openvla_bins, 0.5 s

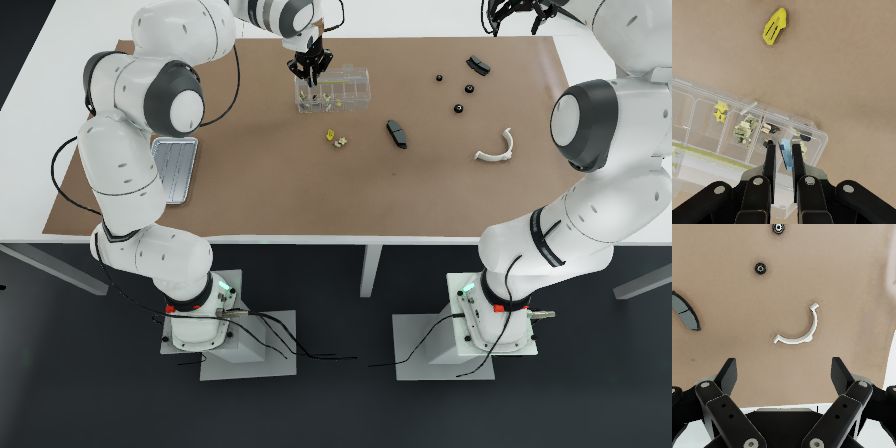R 430 -459 934, 8 49 87, 100 0 -9, 87. L -71 -424 1146, 1 45 89, -92 36 -17, 15. Camera 987, -2 -43 -90

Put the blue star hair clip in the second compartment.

128 128 128 128 128 128 255 127 122 157 128 151 176 0
